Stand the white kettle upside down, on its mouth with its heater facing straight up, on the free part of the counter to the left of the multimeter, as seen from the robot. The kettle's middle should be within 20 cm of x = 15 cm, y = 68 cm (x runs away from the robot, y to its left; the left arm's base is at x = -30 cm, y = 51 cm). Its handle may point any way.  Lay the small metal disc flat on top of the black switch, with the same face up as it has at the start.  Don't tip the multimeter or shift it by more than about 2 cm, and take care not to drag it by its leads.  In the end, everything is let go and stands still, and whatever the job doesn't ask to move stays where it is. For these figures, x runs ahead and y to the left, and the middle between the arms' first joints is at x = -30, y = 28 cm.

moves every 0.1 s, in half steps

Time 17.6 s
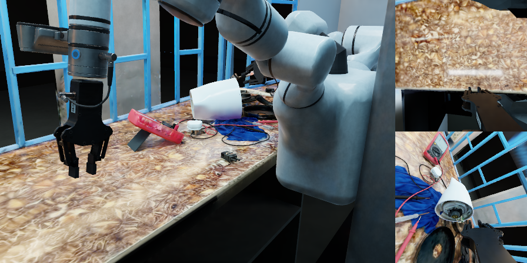C519 R540557572421545543479416550027e634563522 L453560375489598486561518577027e500491353

L483500479500500502500e506492499
L486500482e508490499
L490498485
L491498489
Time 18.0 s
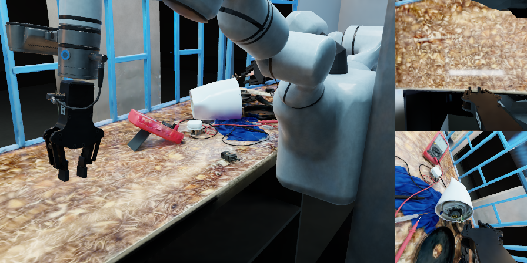C519 R540557572421545543479416550027e634563522 L451560372489598486561518577027e501490353

L491498489
L491500491498498502500
L491500491
L491498493
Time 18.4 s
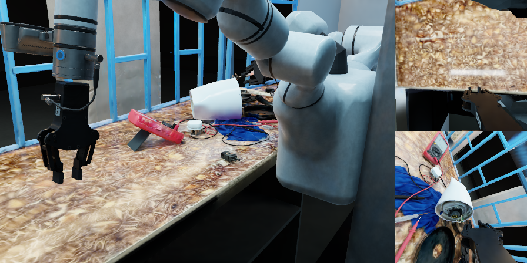C519 R540557572421545543479416550027e634563522 L450560370488598485560519578027e500490353

L493498495
hold
hold
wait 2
R476504501500502498500
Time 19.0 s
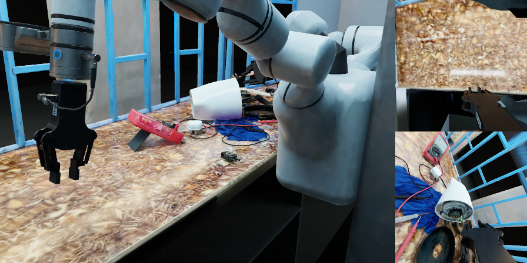C519 R540557572421545543479416550027e634563522 L449560370488598485560520578027e500490353

R458506500
R460500495
R470502498
R472506500
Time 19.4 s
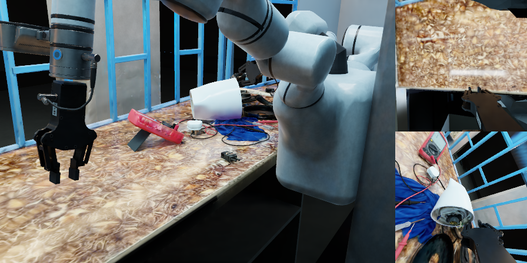C519 R533558573422545544479416550027e628564526 L449560370488598485560519578027e500490353

R472506500
R478504501
R482504500
R486504500
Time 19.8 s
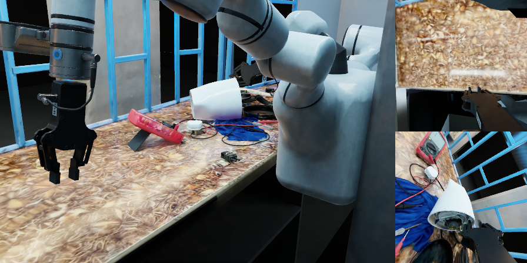C519 R529559573422545544479416550027e624564527 L449560370488598485560519578027e500490353

R486504498
R488502498
R490502499
R492504501498500498486
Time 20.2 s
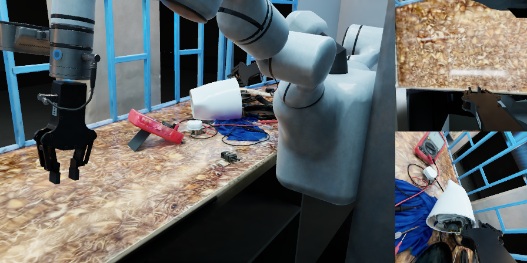C519 R527560573422546544479416550025e623564527 L449560370488598485560519578027e500490353

R492504499498500498486
R494502499500498498485
R496502499500498500492
R498500500500500500489
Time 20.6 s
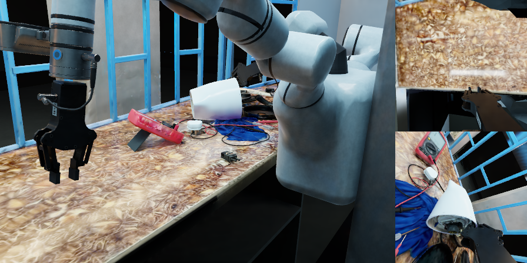C519 R526560573423546543478417551006e622564528 L449560370488598485560519578027e500490353

R498498502502500500494
R498498500502500500495
R498498500500500500495
hold
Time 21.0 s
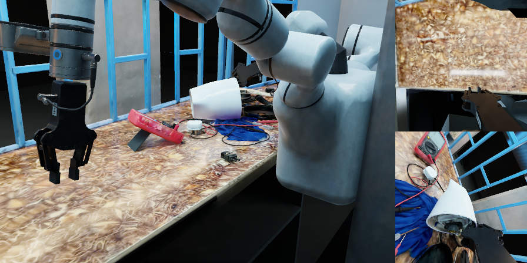C519 R526560573423546544478416550006e622564528 L449560370488598485560519578027e500490353

hold
hold
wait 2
R498466498509488493495
R497432495516474486495
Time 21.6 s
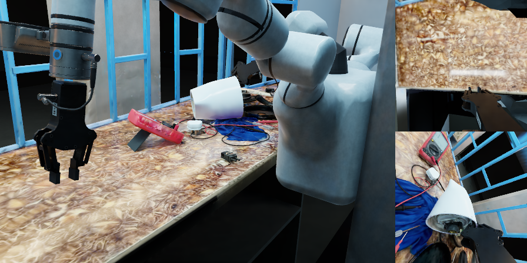C519 R526557572422548539472416547005e622560532 L449560370488598485560519578027e500490353

R491412491524470485495
R490410485526472487495
R484420468524470489495
R481422463524470489495
